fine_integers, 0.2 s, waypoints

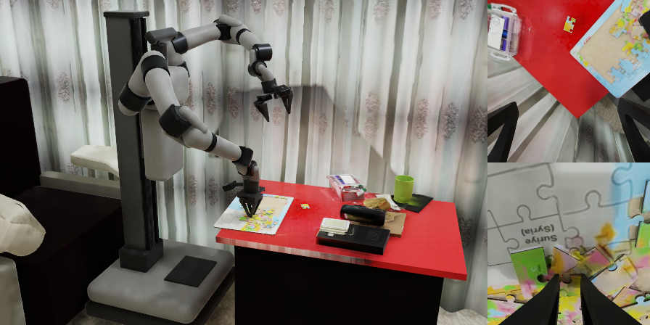R 362 -62 18, 0 0 -100, 15 99 0, 18. L 398 137 341, 31 -2 -95, -67 -71 -21, 89. Camera 914 -1656 830, -32 88 -34, 94 34 0
36225,-6227,1789,2341,31300,41,1753,39821,13747,34073,-27776,11375,-4546,8919

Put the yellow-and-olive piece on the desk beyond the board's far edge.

36158,-6186,3736,2344,31306,32,1360,39820,13749,34071,-27776,11375,-4545,8919
